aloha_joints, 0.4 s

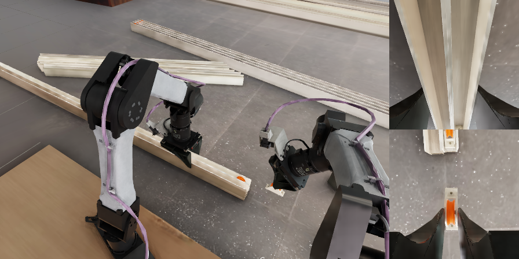R joints 29 131 115 -63 -37 -73, 383 66 107, -16 60 -79, 97 26 1, 13. L joints 23 105 64 -50 0 -84, 296 318 43, -1 -1 -100, 96 29 -1, 41. Camera -39 -89 662, 48 56 -68, 76 -65 0
[0.410, 1.836, 1.119, -0.868, 0.006, -1.465, 0.47, 0.508, 2.286, 2.008, -1.102, -0.642, -1.269, 0.15]

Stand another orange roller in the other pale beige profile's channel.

[0.408, 1.839, 1.111, -0.857, 0.001, -1.457, 0.00, 0.650, 2.180, 1.910, -0.951, -0.541, -1.129, 0.00]
